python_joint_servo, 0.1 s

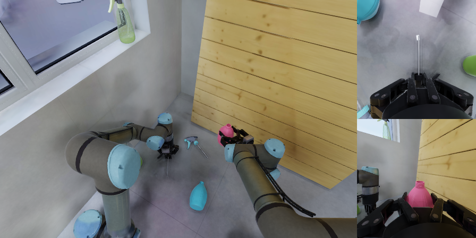R joints -80 -89 -121 -160 -118 -4, 541 -223 271, 79 60 -13, 61 -79 0, 73. L joints -98 -109 -114 -54 87 -17, 468 87 33, -13 -3 -99, -17 99 -1, 28. Camera -114 -92 1083, 64 12 -76, 18 -98 0
right.servo_j([-1.405, -1.545, -2.116, -2.787, -2.066, -0.063])
right.gripper.move(0.073)
left.servo_j([-1.714, -1.903, -1.990, -0.941, 1.513, -0.297])
left.gripper.move(0.028)

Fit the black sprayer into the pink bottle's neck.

right.gripper.move(0.034)
left.servo_j([-1.661, -1.806, -2.130, -0.743, 1.417, -0.188])
left.gripper.move(0.000)
